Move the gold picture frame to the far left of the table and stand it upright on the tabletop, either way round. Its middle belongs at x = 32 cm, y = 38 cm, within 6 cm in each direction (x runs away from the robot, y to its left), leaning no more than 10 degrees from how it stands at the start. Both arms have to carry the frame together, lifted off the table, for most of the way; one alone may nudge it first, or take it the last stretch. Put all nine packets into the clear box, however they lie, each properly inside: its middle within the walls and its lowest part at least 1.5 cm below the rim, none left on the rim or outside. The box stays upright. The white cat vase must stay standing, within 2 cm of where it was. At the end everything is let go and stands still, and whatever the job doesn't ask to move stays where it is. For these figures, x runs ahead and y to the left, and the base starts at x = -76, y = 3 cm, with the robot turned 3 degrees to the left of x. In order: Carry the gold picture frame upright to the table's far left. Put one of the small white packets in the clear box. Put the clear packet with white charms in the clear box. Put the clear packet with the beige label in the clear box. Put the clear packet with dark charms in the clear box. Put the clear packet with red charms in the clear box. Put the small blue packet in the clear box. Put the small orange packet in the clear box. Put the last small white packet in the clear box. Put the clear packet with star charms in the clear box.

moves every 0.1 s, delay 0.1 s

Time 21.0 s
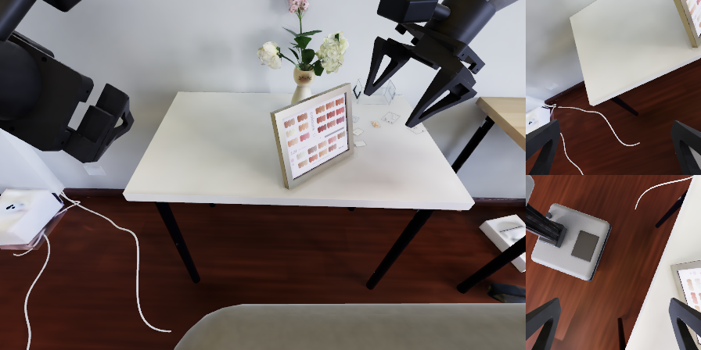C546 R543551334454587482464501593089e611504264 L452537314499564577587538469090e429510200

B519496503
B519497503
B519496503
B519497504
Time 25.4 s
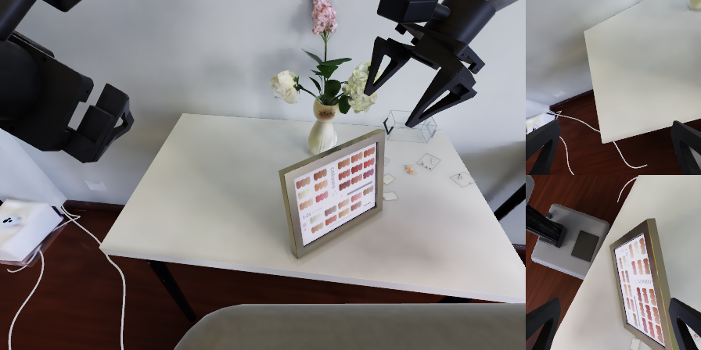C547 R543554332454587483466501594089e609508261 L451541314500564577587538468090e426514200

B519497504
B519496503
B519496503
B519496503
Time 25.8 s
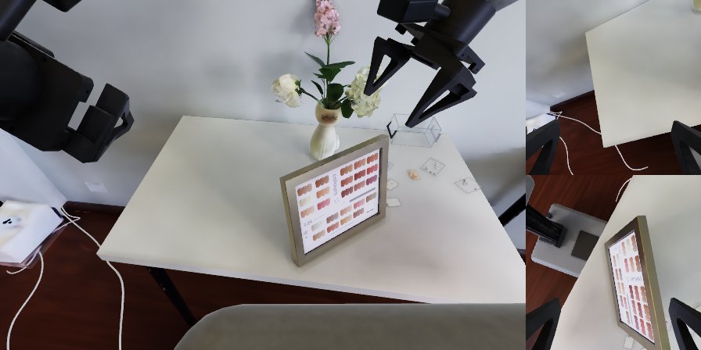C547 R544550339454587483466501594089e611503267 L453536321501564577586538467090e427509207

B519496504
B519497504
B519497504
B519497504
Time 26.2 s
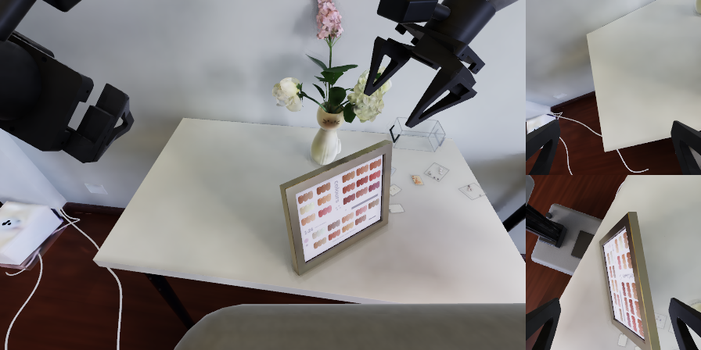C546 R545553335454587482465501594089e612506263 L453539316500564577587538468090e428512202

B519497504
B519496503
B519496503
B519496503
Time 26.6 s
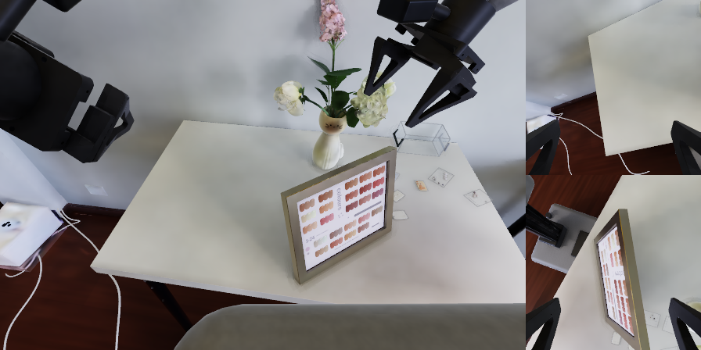C545 R546551335454587483466501594089e612504263 L454537317501564577586538467090e429510204

B519496504
B519497504
B519497504
B519497504
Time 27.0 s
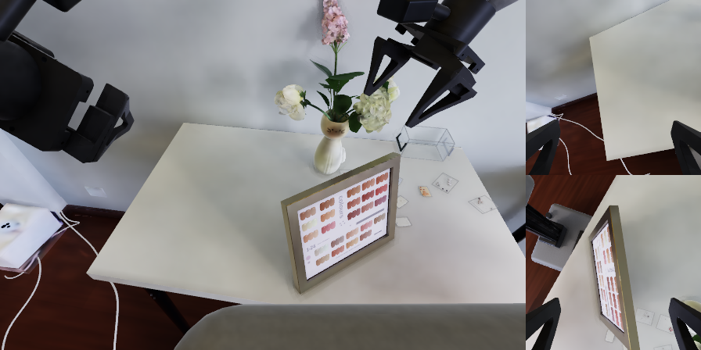C546 R541555331454587482465501594089e608508260 L449541312500564577587538468090e425514198

B519497503
B519496503
B519496503
B519496504
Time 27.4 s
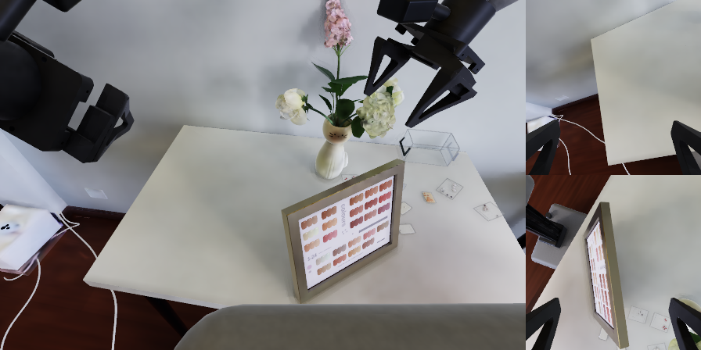C546 R544552336454587482464501593089e612506266 L453539316499564577587538469090e430512202

B519496504
B519497504
B519497504
B514497502
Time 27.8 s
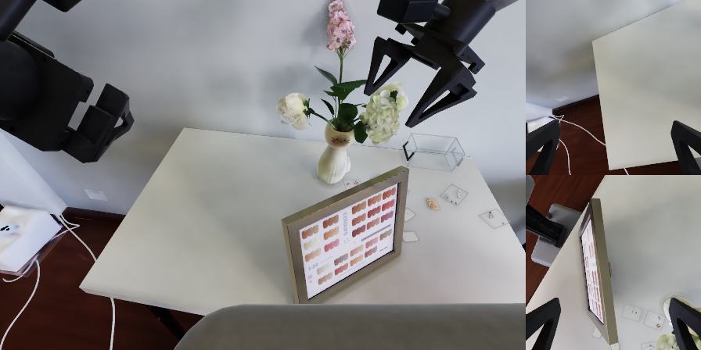C546 R545551334454587482465501594089e612505262 L454538315500564577587538468090e429511201

B509498501
hold
hold
hold
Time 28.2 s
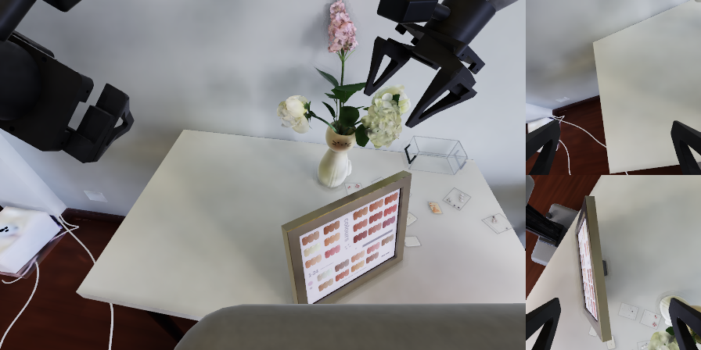C546 R545547332454587483466501594089e612501261 L453534314500564577587538468090e428506201

hold
R504503499499499500500 L513504500494504500500
R507507497497498499500 L525510500489508499500
R512512496495498498492 L546518500480514499492
R515518493493497497492 L557525499474517498492
R518524492492496496487 L566528500472520498490
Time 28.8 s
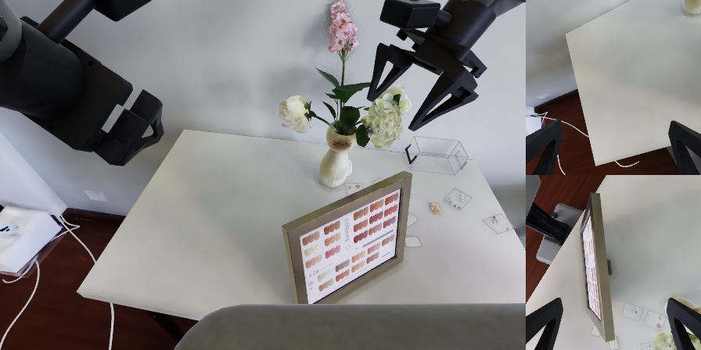C546 R548551331456587477463506593081e612502261 L468540313513580559581526447081e427498216

R520527491491495496492 L567530498471520498495
R520531491491495496489 L568529498471520498491e520468584
R518533491492496497493 L569530497471521498494e530475585
R512533493493496498493 L563534497474520499492
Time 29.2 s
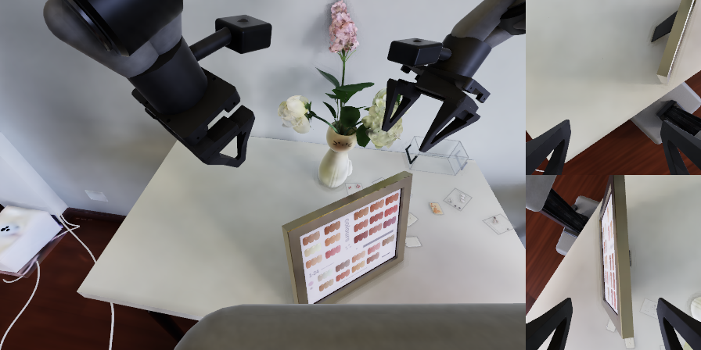C546 R556562328461586465459517589065e613505263 L493552313526595518565496424069e430489248

R509532495495497498500 L561541496475519498500
R505527496496498498500e497503507 L543555493476515499495
R503522497497498499500e496500506 L534556495481513499500
R502512501 L523542496487509499500
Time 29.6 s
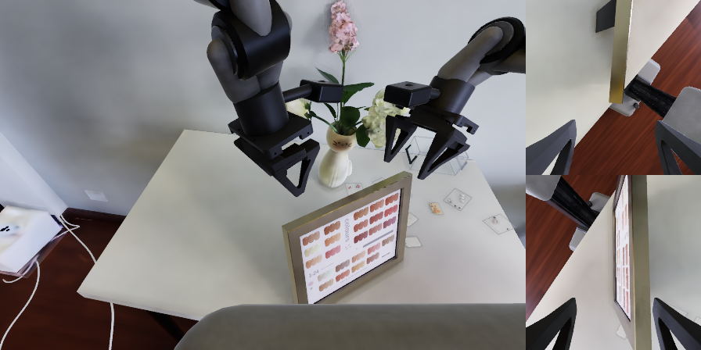C546 R558573325464583458457526586063e613508265 L510568312529595486549473417062e438491274

R500505504 L516530496491507499500
R501503502 L508512497496504500500
R500502502 L504502500
R500500501 L501498500
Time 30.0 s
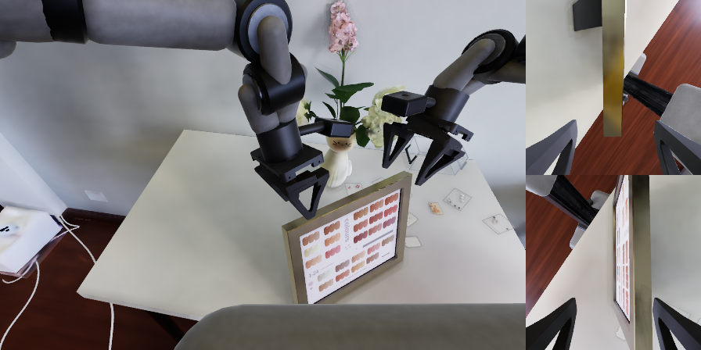C546 R559576326465584458456525586063e613508266 L515579311529592474542463417062e442499285

L501498501
L501498500
L502498500
L501498500
hold
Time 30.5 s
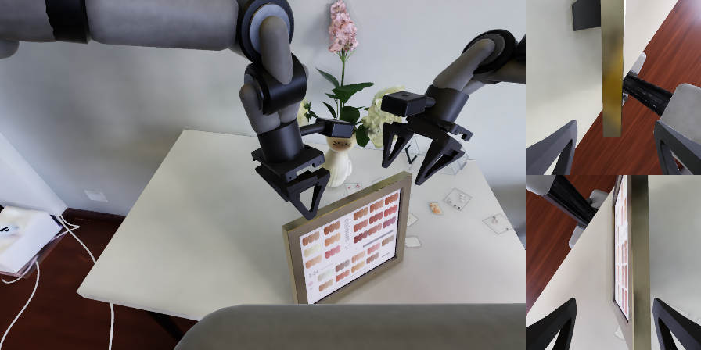C546 R559576326465584458456524586063e613508267 L515579311528592473542463417062e442499286

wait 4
L503512498
L506525496500502500500
L506531492499502500485
L505530489499501500485
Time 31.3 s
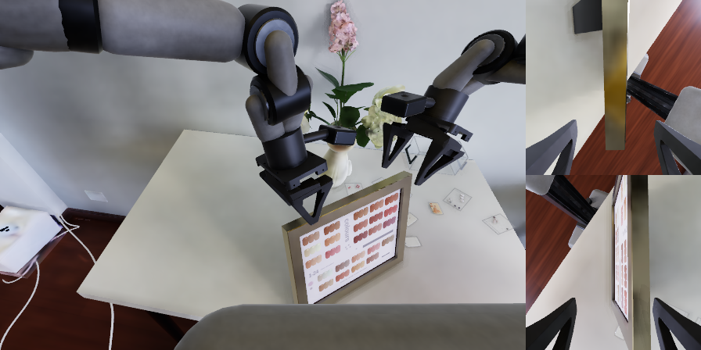C546 R559576326465584458456524586063e613509267 L517585310528592473541464416054e443501288

L503516494500500500460
L502505496499500499464
L501500499500500499476
L500500499500500500491
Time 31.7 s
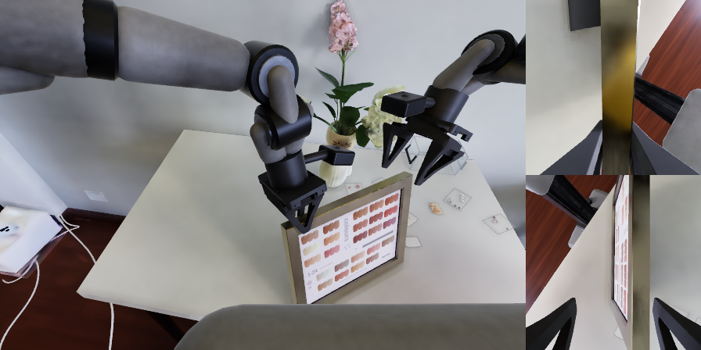C546 R559576326465584458456524586063e613509267 L517590309527592473541464416019e444504290

L500499499500500500490
L500499499500500499490
L503497493503500501490
L506495488507500503490
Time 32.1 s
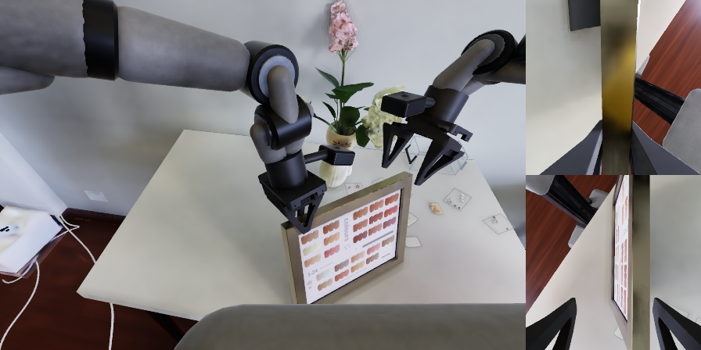C546 R559576326465584458456524586063e613509267 L517590309527593474541464416019e444504289

R502507499 L507494486508500504490
R504516498500501500500e498498501 L507495487507501504490
R505523495499502500491e498499502 L504497493504501502490
R504522496499502500491 L501498497e509484494
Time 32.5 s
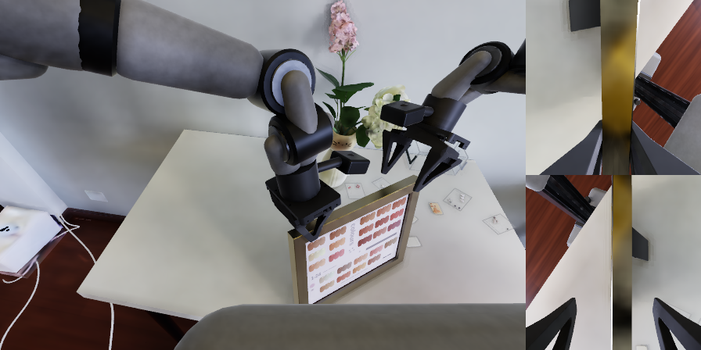C546 R560581325465584458457525587060e612509267 L520589305524596483543474413019e446499288

R501516498501500500489 Le509484493
R501514498500500500494 L501498497
R501509497499500500460 L501499499
R500503498499500500462 L502499499
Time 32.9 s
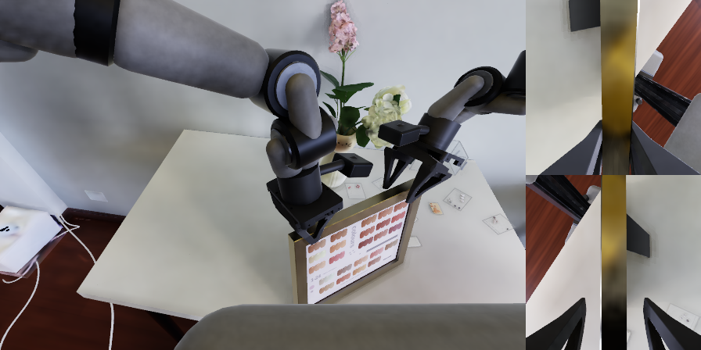C546 R561588324464584459457525587033e612510267 L520588304523596484543475413019e448496286

R500499500500500500476
R500498501500500500491
R500498500500500500490
R500498500500500500490 L501498499
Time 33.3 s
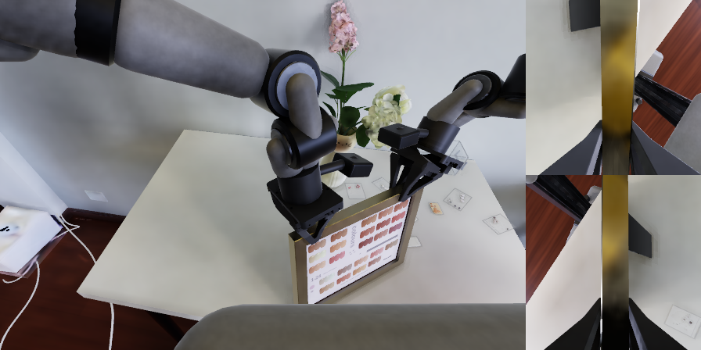C546 R561588324464584459457525587019e613511267 L520588304523596484542475413019e448496286

L501498499
L501498499
L501499499
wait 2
L501498500
hold
R495490495 L495490497
R491481491500502500490 L491481494500502500490
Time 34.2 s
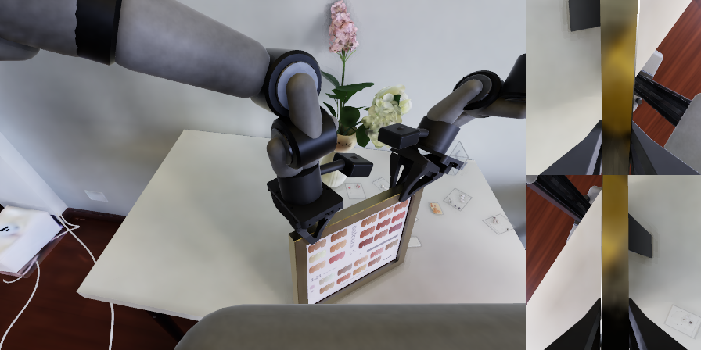C546 R561588324464584458458525587019e612510267 L520588304523596483542475413019e447495284

R479478492501504500490 L476478498501504501490
R470480496502505500490 L466480506502505500490
R454488501503506500490 L449487512503506500490
R443492503502508500490 L438492514502507500490
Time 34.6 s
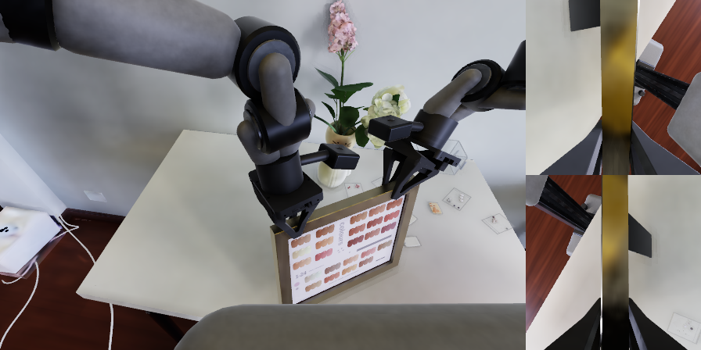C546 R550582321461584463465524591019e611507267 L507582305521596483534476409019e439494276

R437495504502508500490 L433495516501507500490
R437495505502508500490 L433495516501507501490
R438495508502508500490 L434494520502507500490
R437494511502508501490 L434493523502507500490
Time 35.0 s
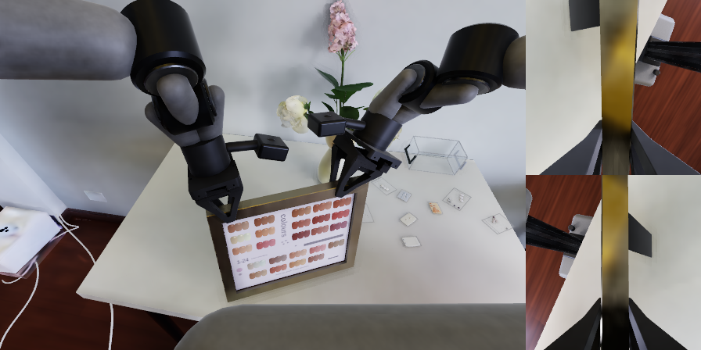C546 R525582322457584468477524594019e604509278 L481583311519596480523476406019e428495262

R437494516503507501490 L435493528502506500490
R438495518503507500490 L436494530502506500490
R438496521502507501490 L438496532502506500490
R439497523501506501490 L439497533501505500490
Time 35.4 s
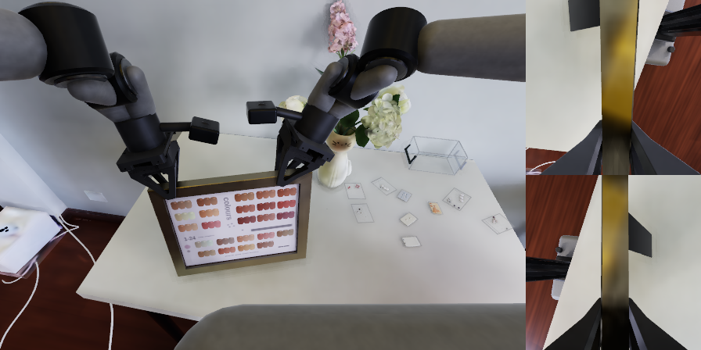C546 R501581329453585476488521597019e591514293 L456581324516597481512479403019e425496255

R443497524501506501490 L444496533501505500490
R447497523501506500490 L448497532501505500490
R460498516501504500490 L463498524501504500490
R472498512501503500490 L476498517
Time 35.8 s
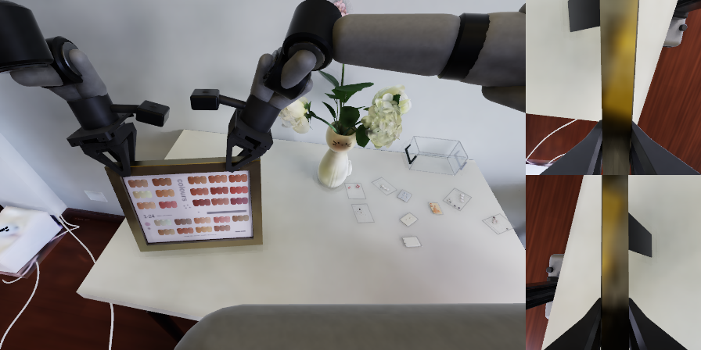C546 R481581338451585480495520598019e576519303 L435581336515597480505479402019e424499259

R487498506 L490497508
R495496504 L497496505
R500496503 L500496503
R500496503 L500495503
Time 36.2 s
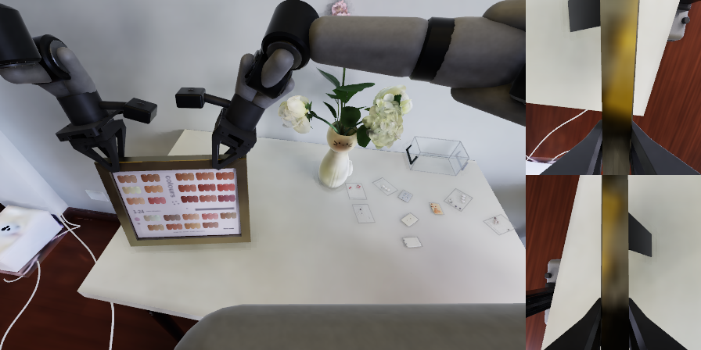C546 R478582339451585480496520598019e572521305 L432582337515597480504479402019e424500261

R500496503 L500495503
R500496502 L500495502
R500496502 L500496502
R500497502 L500496501
R500498502 L500497501
R500498502 L500497501
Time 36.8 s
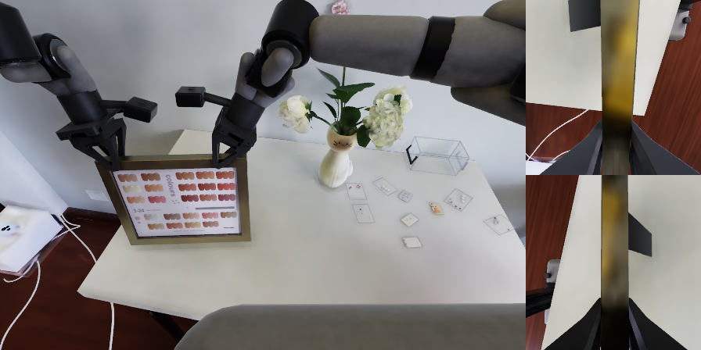C546 R478581339451585481497520598019e572521305 L432581338514597481504480402019e423500262

R500498501 L500497501
R500498500 L500498500
L500498500
L501498500
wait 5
B505502497
B509505495
B513507494
B516509492
B516510492
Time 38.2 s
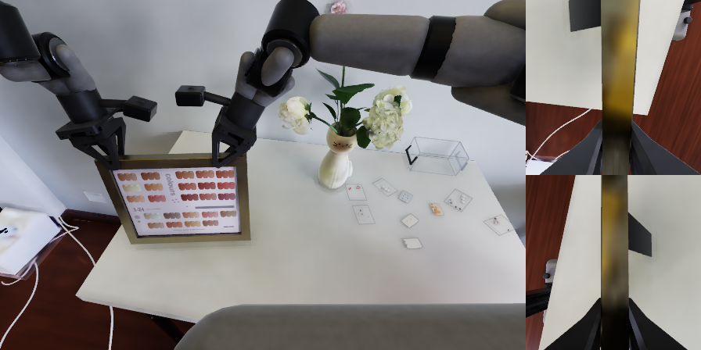C546 R478587340451585481497520598019e572527306 L432588338514597481504480402019e423507262

B517510492
B517511492
B517510492
B517510492
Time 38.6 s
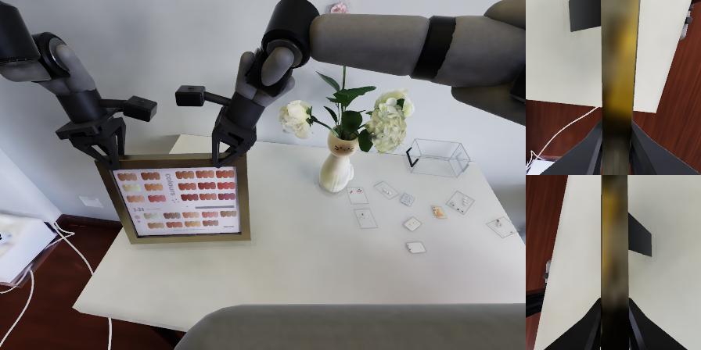C546 R475586341451585482497520598019e569526306 L429586340514597481503480402019e420505263

B516510492
B516510492
B516511492
B517510492
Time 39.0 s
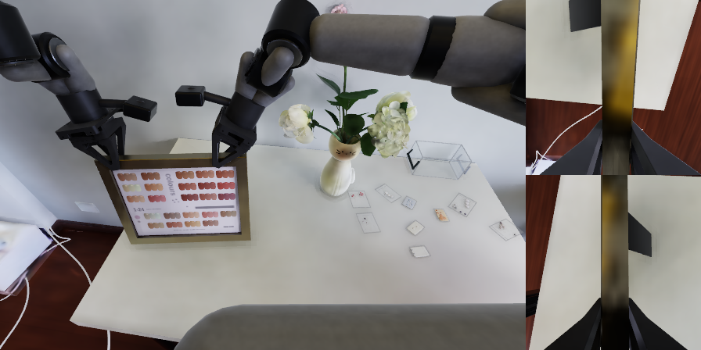C546 R477583339451585482497520598019e571523304 L431583338514597481503480402019e422502262

B517510492
B517510492
B517510492
B516511492
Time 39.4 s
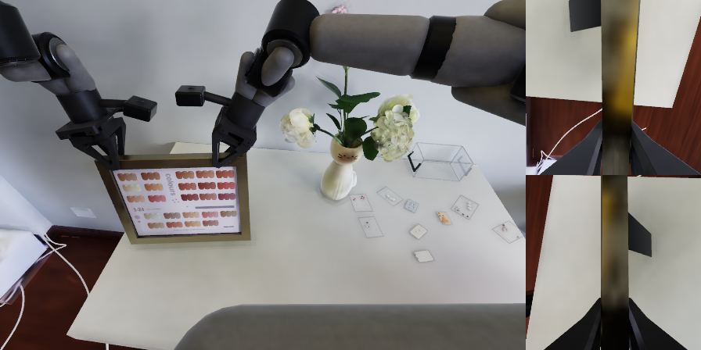C546 R474585343451585482498520598019e568524307 L428585341514597481503480402019e419504265

B517511492
B517511492
B517510493
B517510493
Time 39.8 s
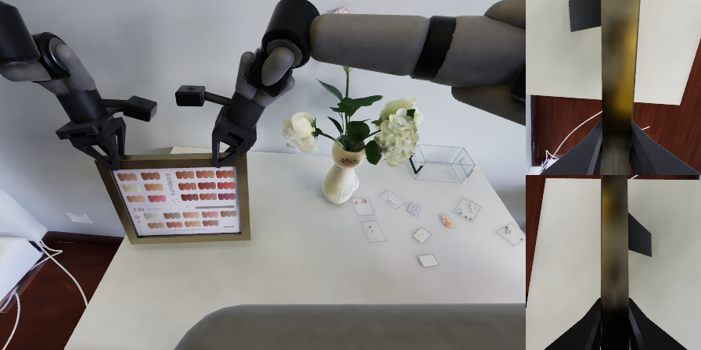C546 R478587341451585482498520598019e571527306 L432587340514597481503480402019e423506264

B516510492
B516510492
B516510492
B517510492
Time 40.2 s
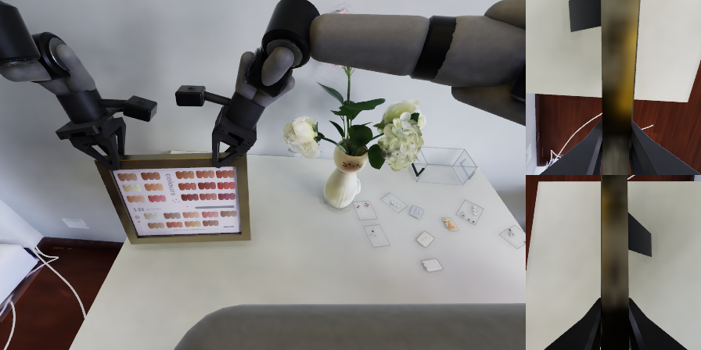C546 R474585340451585481497520598019e568525306 L428586339515597481504480402019e420505262

B517510492
B517510492
B517510492
B516511492
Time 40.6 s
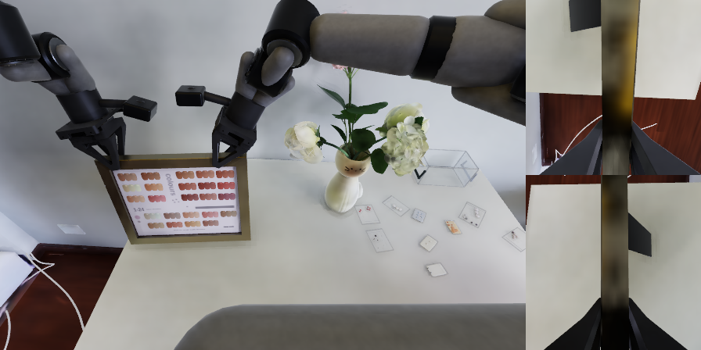C546 R478586341451585482497520598019e571525307 L432586340514597481504480402019e423505263

B516511492
B516511492
B517510492
B517510492
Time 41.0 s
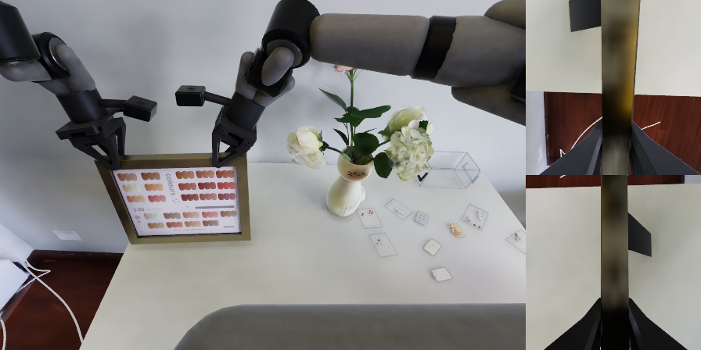C545 R479588342451585482497520598019e572528307 L433588340515597481504480402019e424507264

B517510492
B517510492
B517510492
B516510492
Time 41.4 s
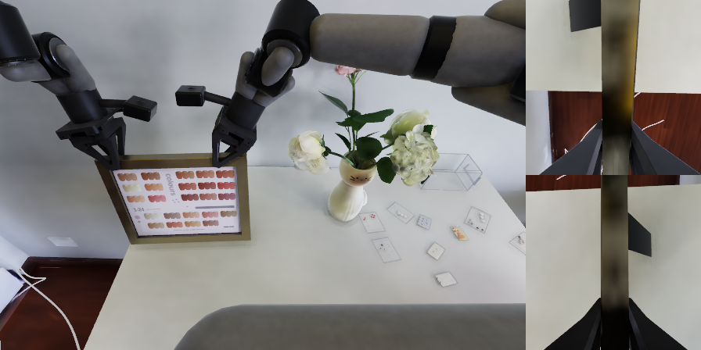C545 R477586343451585482497519598019e571525308 L431586341515597481504480402019e422505265

B516510492
B516511492
B517511492
B517511492
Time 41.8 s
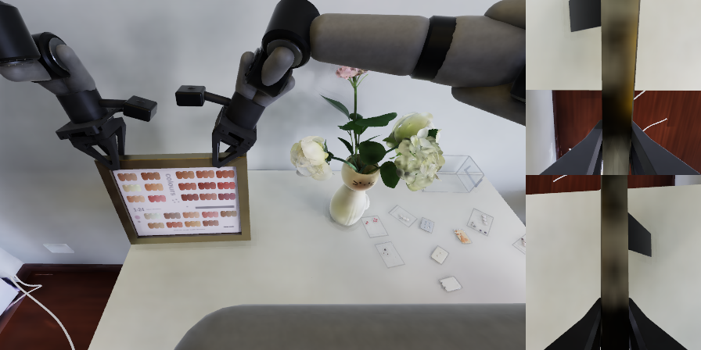C546 R478585342451585481497519598019e572525308 L432585341515597481504480402019e423504264

B517510492
B517510492
B516510493
B512508495
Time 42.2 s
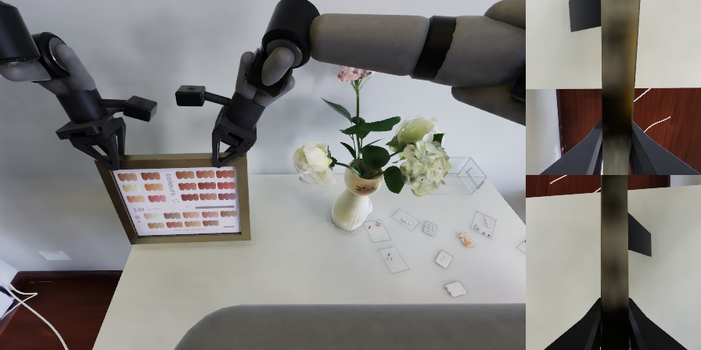C547 R477586340451585481496519598019e571526306 L431586338515597481505480402019e423505261

B508505497
B504503499
hold
hold
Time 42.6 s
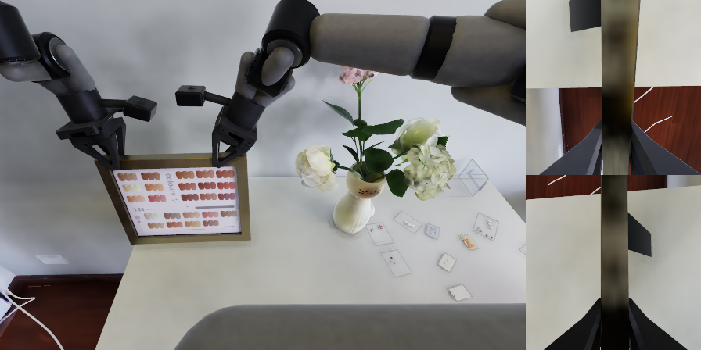C545 R475585343451585482497519598019e568525308 L429585342515597481503480402019e421505267

hold
R500500511 L501500511
R500502522499500500490 L502501523500501500490
R502504537498500500490 L505504538499502500490
R503505544497500500490 L505506545
R503508537 L506509539498502501490
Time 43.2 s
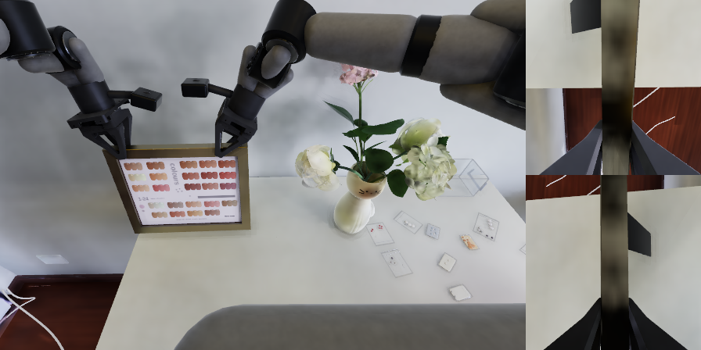C545 R476586354450585481497520598019e564525309 L430586352515597481504480402019e423507274

R502509526 L504511528498502501490
R500511515 L501514516498502501490
R499512509 L500515510
R499510503 L500513503
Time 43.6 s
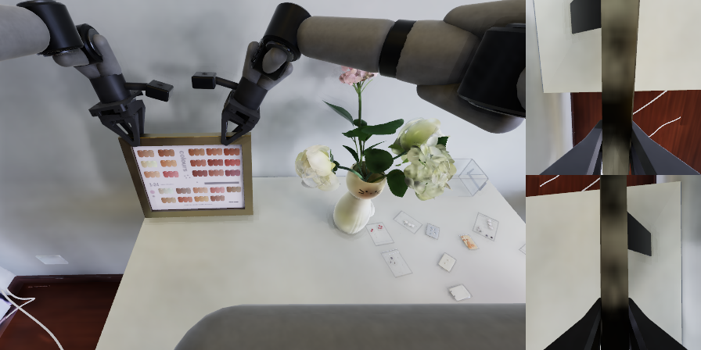C545 R477590365451585481498521598019e558526311 L431589363515597480504479402019e427513285

R500507500 L500509501
R500503499 L500505500e506498505
L500503500e506497504
hold
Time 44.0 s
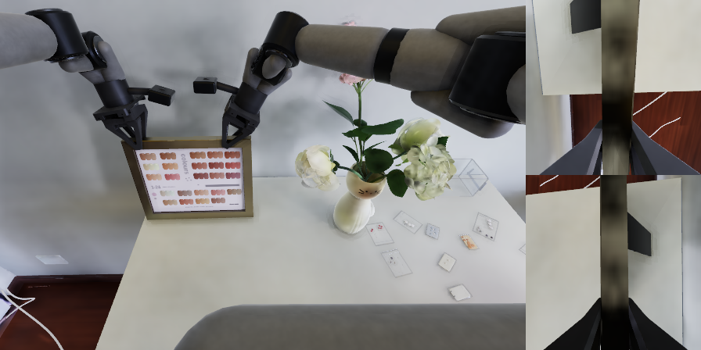C545 R476592365451585480498521598019e557528311 L431592364515597479504479402019e428514287

L500502500
L500502500
L500503500
L500502499
L500502499
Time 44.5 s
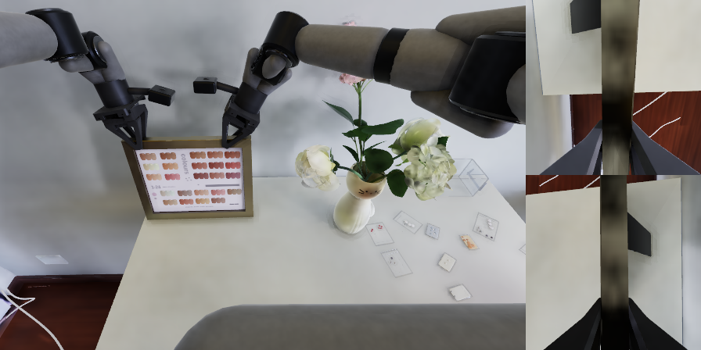C545 R477592365451585480498521598019e557528311 L431592364515597479503479402019e429514287

hold
R500501499499499500514 L502502500499501500514
R500502499499499500508 L503503500499501500508
R500502498499499500522 L501503500499500501522
R500500498499499500515 L495502499500499501514
